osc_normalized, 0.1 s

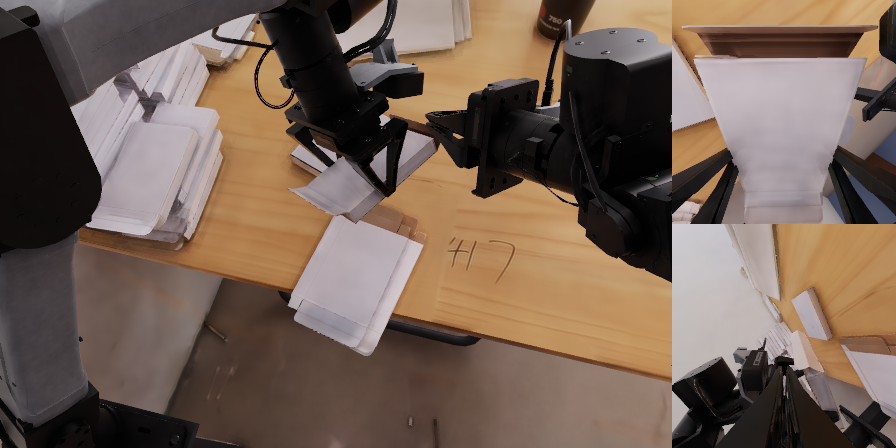R 377 -3 154, 50 76 -41, -55 -9 -83, 7. L 326 74 114, -26 -34 -90, -50 -75 43, 87. Camera 40 -10 558, 43 19 -88, 23 -97 -10

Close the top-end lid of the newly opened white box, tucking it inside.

[-0.001, 0.002, -0.002, 0.000, 0.000, 0.000, 0.86, 0.000, 0.000, 0.000, 0.000, 0.000, 0.000, -0.70]
